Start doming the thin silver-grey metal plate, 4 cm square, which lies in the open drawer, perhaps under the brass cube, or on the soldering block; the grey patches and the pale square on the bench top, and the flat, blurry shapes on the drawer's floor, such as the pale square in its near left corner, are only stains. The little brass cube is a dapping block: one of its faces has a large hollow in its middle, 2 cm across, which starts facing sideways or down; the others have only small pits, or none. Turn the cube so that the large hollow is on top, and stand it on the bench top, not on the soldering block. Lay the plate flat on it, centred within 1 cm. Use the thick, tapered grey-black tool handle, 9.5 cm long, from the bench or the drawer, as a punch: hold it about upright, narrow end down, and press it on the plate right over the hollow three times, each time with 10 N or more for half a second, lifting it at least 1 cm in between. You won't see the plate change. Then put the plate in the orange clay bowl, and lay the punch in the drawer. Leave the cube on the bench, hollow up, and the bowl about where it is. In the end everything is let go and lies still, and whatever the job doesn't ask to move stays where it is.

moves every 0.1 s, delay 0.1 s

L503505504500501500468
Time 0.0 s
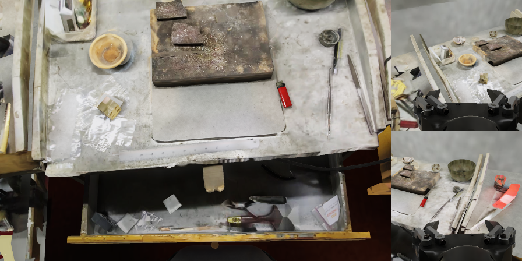C571 R607654292469558575592499538090e604624151 L384650292531557576592504461090e390623149

L505510509500503500468
L512522520501506500477e480487513
L516531529502508500494e472486521
L523544534500510499500
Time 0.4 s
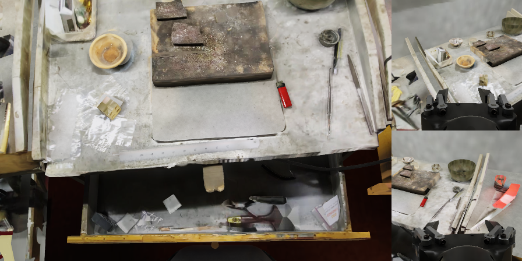C571 R607654292469558575592499538090e604624151 L389658300536555575588506454059e383621155

L524548539501511499500
L526549540501511498500
L524549539501511499500
L525543535498509501500
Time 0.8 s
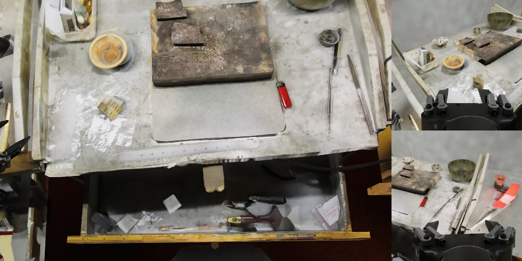C571 R607654292469558575592499538090e604624151 L399674314547553571581506442059e371619170

L526538530495507502500
L530527522491505504500
L531521514487502507500
L536510508485500509500
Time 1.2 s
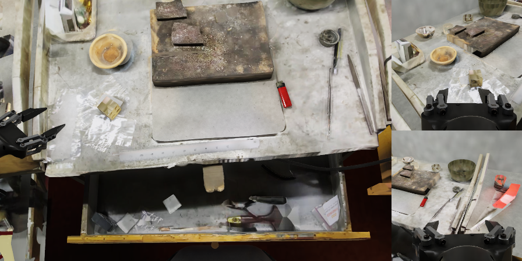C571 R607654292469558575592499538090e604624151 L410688325549562561576504435059e360613193

L539505503483498510500
L536507504486498509500
L532513507489499507500
L519518506493500504500
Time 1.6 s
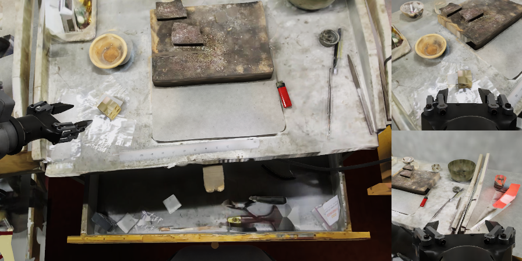C571 R607654292469558575592499538090e604624151 L423692328537580548579500439059e357603212

L511518506498501502500
L501513502
L500506499
L499502500
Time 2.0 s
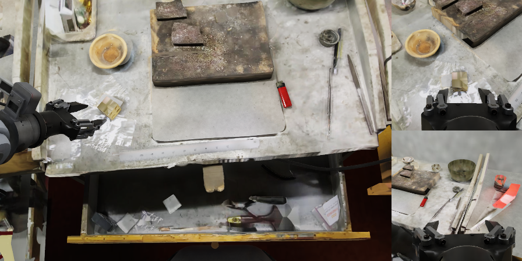C571 R607654292469558575592499538090e604624151 L428697329535582545579500438059e358596225

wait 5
L501503502
L502506504
L504514508
L506520512
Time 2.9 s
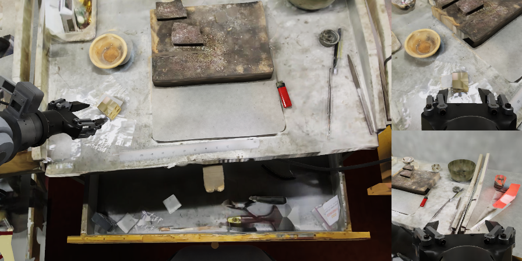C571 R607654292469558575592499538090e604624151 L428699331535582545579500438059e358596229

L506524513
L506524514
L504519511
L503512508
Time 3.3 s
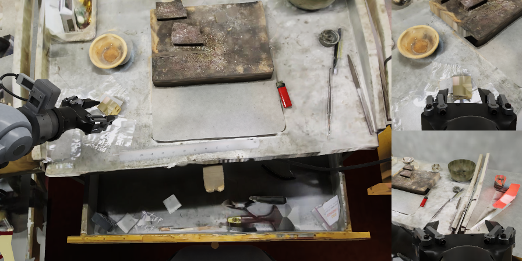C571 R607654292469558575592499538090e604624151 L432709337535582545579500438059e362593241

L501506504500499500460
L501502503500499500460
L501499502500500500460
L501499501500500500467
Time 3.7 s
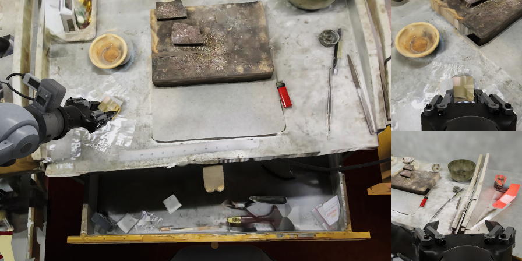C571 R607654292469558575592499538090e604624151 L432710337534582545579500439034e363594245

L501499501500500500467
L501499501500500500467
hold
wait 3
R494502504500498503470 L500497500
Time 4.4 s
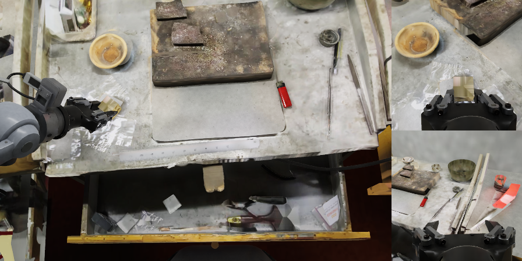C571 R607654292469558575592499538090e605624152 L432710338534583545579500439034e363594245

R489503508501496506470 L500495500
R475507518502491513478e522487518 L502490500
R465511526502488519493e532484530 L506484501500502498490
R458519528499486523500 L518479497498506494490
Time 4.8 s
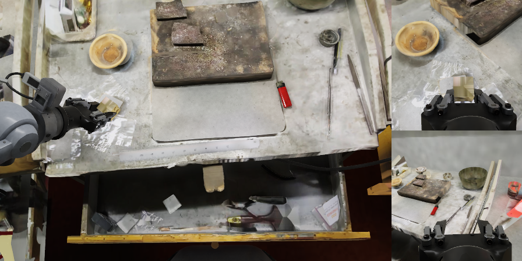C571 R599654298455550573588510547061e611622157 L432709336535583543579499439034e363593244

R453519530498486526500 L526476494497509491490
R451517524494490527500 L539476489494513486490
R451517516490493528500 L547476486492516483490
R450515506484498528500 L553476484492516481490
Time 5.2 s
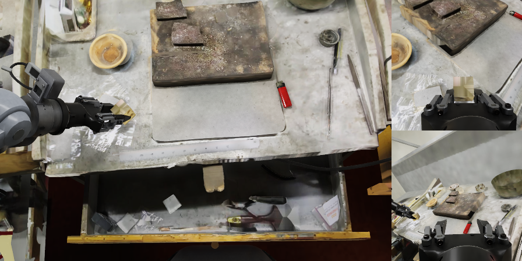C571 R579660310427529562568542560060e624621175 L446701330554579528567480428034e363592245

R449515498479501528500 L553478482492516481490
R445511486475504530500 L553479479496514481490
R444509477470507530500e499494495 L552477480499510480490
R442507472468507532500e499491492 L553475476503505480490
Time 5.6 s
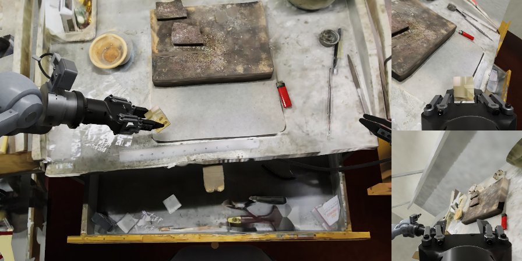C571 R560664309421513560542583537060e627621182 L468692321578562507541458419034e366593253

R440507468468506532500 L554474475508502480490
R441507468467506533500 L555470470512497480490
R442505469468505534500e504500510 L553470468515493480490
R442505470469504535500e504509516 L553467465517490481490
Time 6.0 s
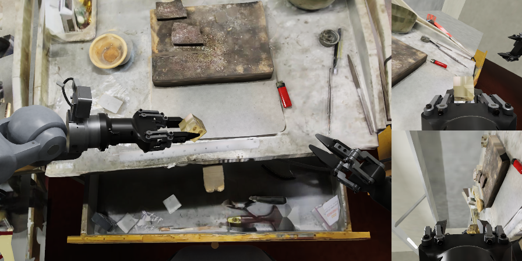C571 R537667300425503566497600492060e626620180 L489682312592537516531460414034e366599252

R443506470469502534500 L552467465517488482490
R456504476477501526500 L540473470513491485490
R469500484486500519500 L529482476507494490490
R485499493493500510500 L514491490503497495490e507504514
